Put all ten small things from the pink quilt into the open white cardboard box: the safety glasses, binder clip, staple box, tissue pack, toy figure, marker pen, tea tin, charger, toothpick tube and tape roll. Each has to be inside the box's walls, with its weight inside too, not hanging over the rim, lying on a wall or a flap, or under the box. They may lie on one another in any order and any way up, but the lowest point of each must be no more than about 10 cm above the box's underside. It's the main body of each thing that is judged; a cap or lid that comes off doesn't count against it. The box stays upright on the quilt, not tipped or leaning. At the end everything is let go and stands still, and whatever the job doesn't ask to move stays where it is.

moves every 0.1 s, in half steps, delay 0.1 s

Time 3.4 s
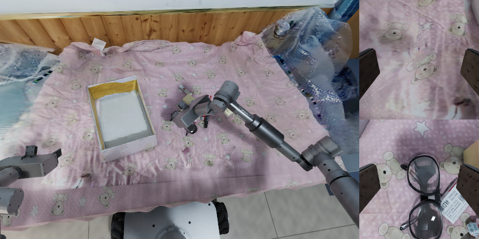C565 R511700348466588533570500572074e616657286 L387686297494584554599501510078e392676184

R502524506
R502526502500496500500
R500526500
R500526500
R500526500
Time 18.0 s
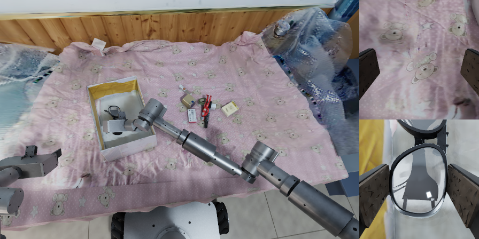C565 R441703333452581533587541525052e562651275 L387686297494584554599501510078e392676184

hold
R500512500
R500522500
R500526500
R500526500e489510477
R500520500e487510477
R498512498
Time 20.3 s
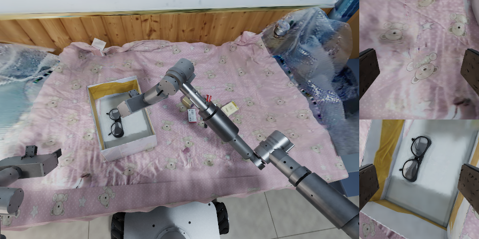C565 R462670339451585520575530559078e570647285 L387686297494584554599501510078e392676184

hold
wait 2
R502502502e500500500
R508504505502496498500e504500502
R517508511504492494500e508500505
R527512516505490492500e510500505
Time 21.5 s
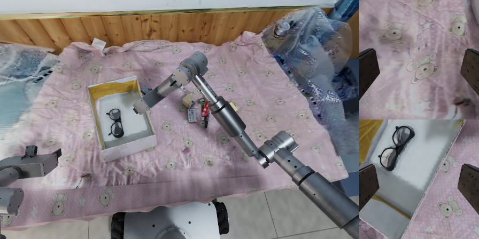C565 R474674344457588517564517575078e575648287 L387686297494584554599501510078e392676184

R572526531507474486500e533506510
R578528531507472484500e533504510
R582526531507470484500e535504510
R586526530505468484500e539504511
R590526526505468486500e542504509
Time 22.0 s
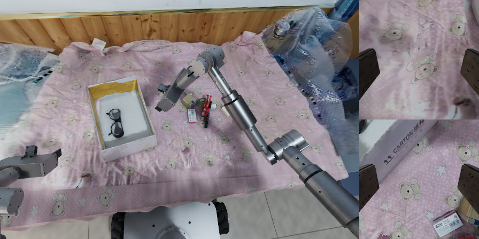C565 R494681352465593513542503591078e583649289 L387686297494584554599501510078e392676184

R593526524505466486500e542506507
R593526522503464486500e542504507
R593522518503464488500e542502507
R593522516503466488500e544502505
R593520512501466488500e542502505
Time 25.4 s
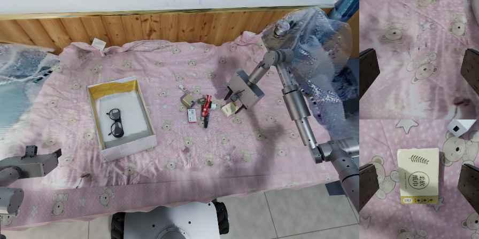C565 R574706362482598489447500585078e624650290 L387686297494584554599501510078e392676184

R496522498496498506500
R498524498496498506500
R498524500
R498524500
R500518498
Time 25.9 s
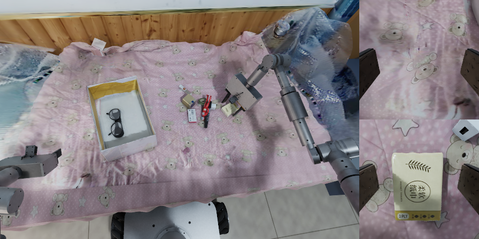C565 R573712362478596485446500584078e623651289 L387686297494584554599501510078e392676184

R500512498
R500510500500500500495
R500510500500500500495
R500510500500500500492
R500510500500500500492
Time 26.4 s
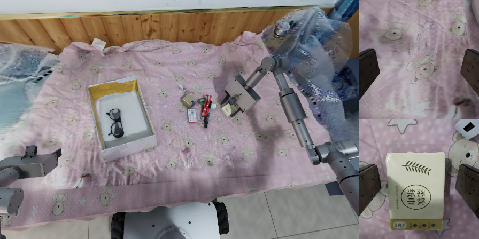C565 R573715362477596485446500584071e622651289 L387686297494584554599501510078e392676184

R500506500500500500492
R500502500500500500492
R500500500500500500492
R500500500500500500492
R500500500500500500492
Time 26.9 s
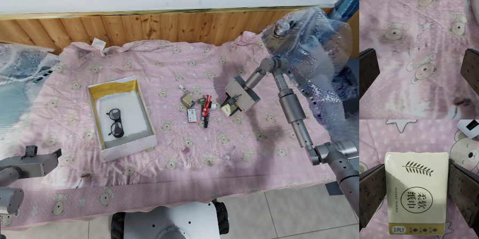C565 R573716362477596485446500584054e622651289 L387686297494584554599501510078e392676184

R500500500500500500492
R500500500500500500492
R500500500500500500492
R500500500500500500495
R500500500500500500495
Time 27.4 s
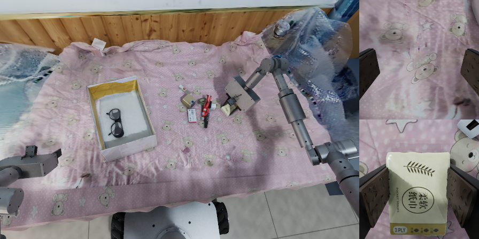C565 R573716362477596485446500584046e622651289 L387686297494584554599501510078e392676184

R500452500500500500506
R500404500
R496384502
R502382502
R480386503512510507500
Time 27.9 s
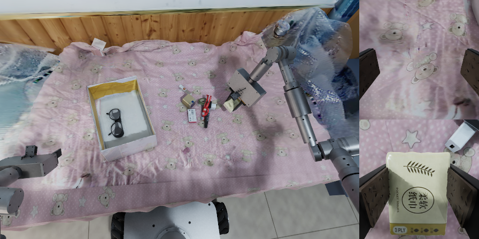C565 R572698361478596484445501584047e623648291 L387686297494584554599501510078e392676184

R458392501523520512500
R440408496525522514500
R428416493525522514500
R454454495513512509500
R488490497
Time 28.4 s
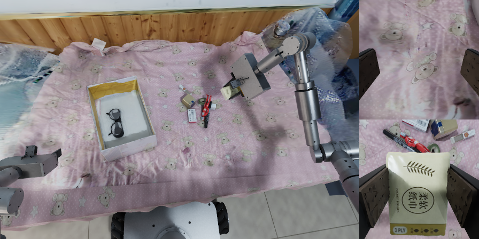C565 R560673360467594507461480590047e624649290 L387686297494584554599501510078e392676184

hold
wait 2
R486502503502502500500e490502501
R447508509502506502500e460508503
R395514513502510504500e422512503
R343516510504514504500e386512501
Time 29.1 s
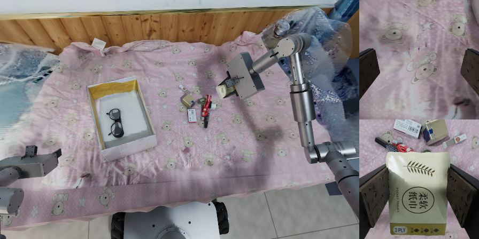C565 R552673362466593510466477591047e617651289 L387686297494584554599501510078e392676184

R304512497508514505500e360510491
R277506479510512507500e343506478
R262500458512512507500e336498463
R262492436514510505500e341490449
R273482415514506505500e354484440
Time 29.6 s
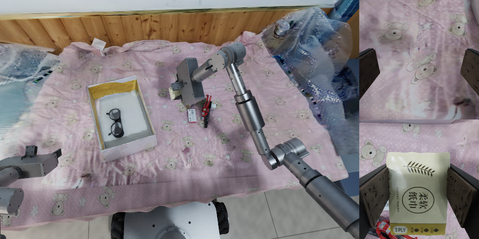C565 R499675358464590523480469593046e581652284 L387686297494584554599501510078e392676184

R296476404514502505500e372482433
R332476405514500505500e398482433
R375480420512500505500e427488445
R427488449508498503500e460492465
R471494478e485498487
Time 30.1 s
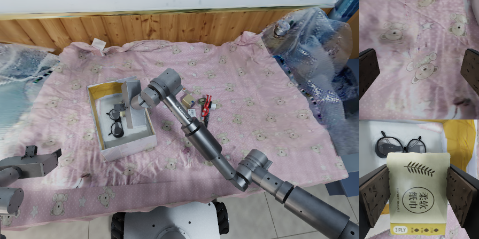C565 R455670336460586533483458589047e554649269 L387686297494584554599501510078e392676184

R494498496
hold
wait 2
R495516510e502500502
R488560531e509500511
R486606553e517502519
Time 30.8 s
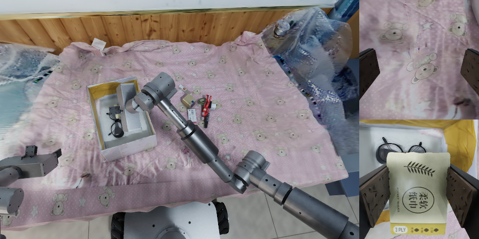C565 R452673337460585534483457589047e552648269 L387686297494584554599501510078e392676184

R496632566e521502521
R508626563e519500521
R513584541e515500515
R509534517e508500507
R502506504
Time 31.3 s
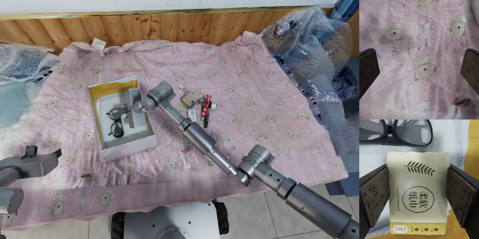C565 R452700350461586534483457589047e556648273 L387686297494584554599501510078e392676184

hold
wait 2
R498508500
R500518500
R500522500
R500524500
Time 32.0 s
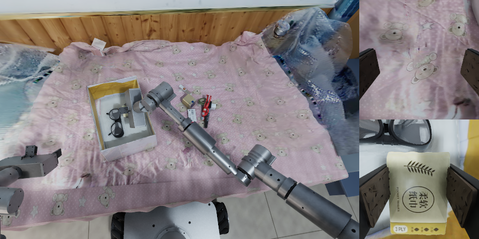C565 R452702351460585534484457589047e557648273 L387686297494584554599501510078e392676184

R500522500
R500522498
R500522498
R500524500
R500518500
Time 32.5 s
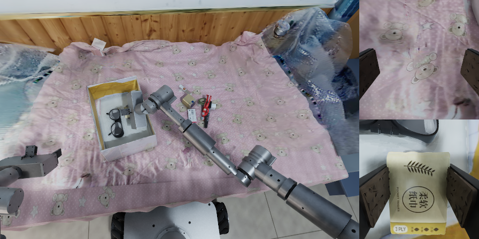C565 R453707352461585535484456589047e557649273 L387686297494584554599501510078e392676184

R500512498
R500506500500500500523
R500502500500500500523
R500500498500500500509
hold
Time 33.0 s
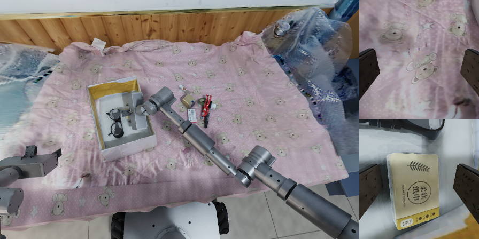C565 R453710352461585535484456589069e557649273 L387686297494584554599501510078e392676184

hold
hold
R500452500
R500402500
R506382494502500500495
R517386487500500500495
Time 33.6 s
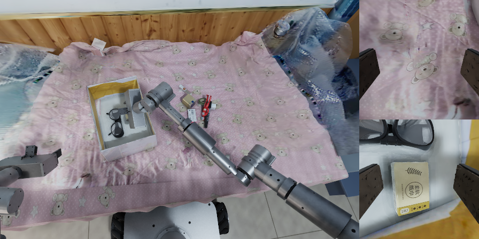C565 R452698349461586534483457589067e556648273 L387686297494584554599501510078e392676184

R521388483500500500492
R521386483500500502492e490490497
R513434491500500502492e488494493
R504484498500502500492
R500502498500500498492
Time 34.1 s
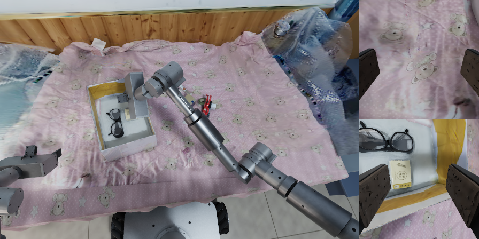C565 R457673348460585534484456589052e556646275 L387686297494584554599501510078e392676184

R500500500500500500495
hold
hold
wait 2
R504500504498504502500e502500502
R519502517494514504500e508500507
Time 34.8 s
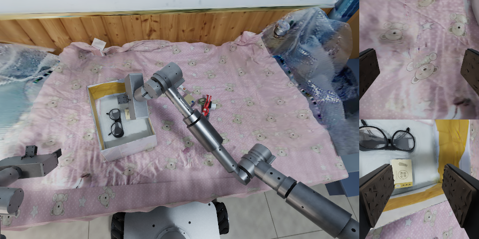C565 R457674347461585534484457589046e556646274 L387686297494584554599501510078e392676184

R540502535485528509500e515500515
R557502550481542513500e523500520
R570502561477550515500e526498526
R578504563475554516500e530498526
R584502566475556518500e534498528
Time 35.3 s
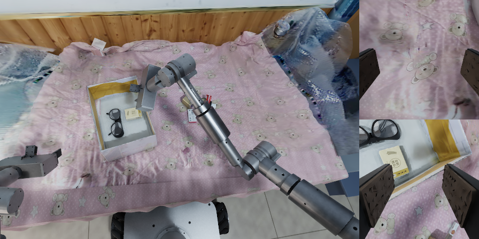C565 R470674358463587534520472594046e560646278 L387686297494584554599501510078e392676184

R584502562475556518500e534498526
R579498555477552517500e532496524
R569498545481544513500e527498520
R554498534487534509500e521498513
R533500520492520505500e513500509
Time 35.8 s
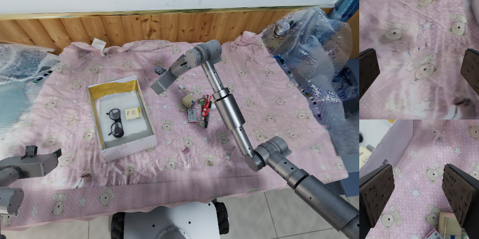C565 R489674372466588532564497577046e568646284 L387686297494584554599501510078e392676184

R511500509496506502500e506500504
hold
hold
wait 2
R526536528e516510501
R589618582e546522505
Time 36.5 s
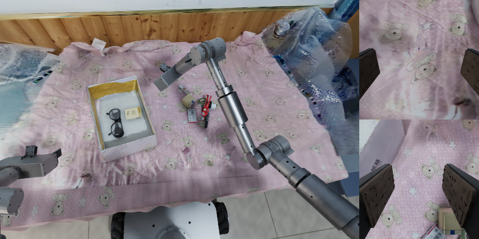C565 R492676374466588532568500574046e570646285 L387686297494584554599501510078e392676184

R645682612e570530507
R633656581e562524504
R564570530e530512500
R514512507
hold
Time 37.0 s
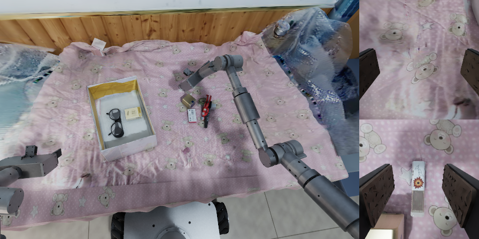C565 R518705393467589532569500573046e581649287 L387686297494584554599501510078e392676184

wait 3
R498508502496502496500
R496516502491504489500
R494516502493502491500
R498516502
R500522502
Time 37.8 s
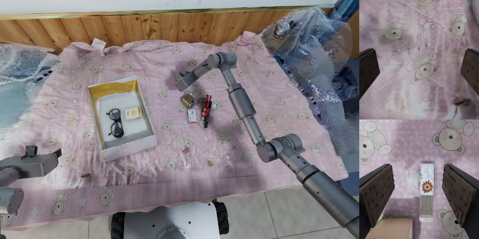C565 R514707392470591528569501572046e578645290 L387686297494584554599501510078e392676184

R502524500
R500522500
R500524500
R500524500
R500522500
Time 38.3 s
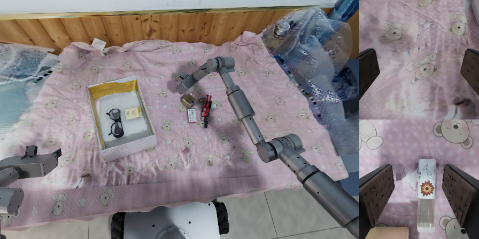C565 R515713392470591528569501572046e578645290 L387686297494584554599501510078e392676184

R500516500500500500495
R502512500500500500495
R502506500500500500492
R500502500500500500492
R500502500500500500492
